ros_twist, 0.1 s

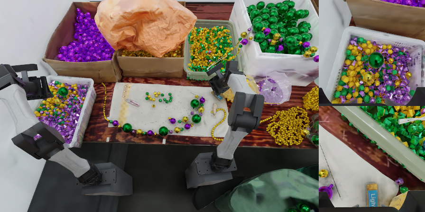R 403 -402 57, 44 13 -89, 48 -87 11, 40. L 367 503 221, 56 -1 -83, 0 -100 2, 51. Camera -124 -19 958, 46 -3 -89, -10 -100 -2

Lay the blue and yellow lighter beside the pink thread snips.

right_twist: {linear: {x: -0.003, y: 0.001, z: -0.001}, angular: {x: 0.00, y: 0.00, z: 0.00}}
right_gripper: {position: 0.040}
left_twist: {linear: {x: 0.000, y: 0.000, z: 0.000}, angular: {x: 0.00, y: 0.00, z: 0.00}}
left_gripper: {position: 0.050}
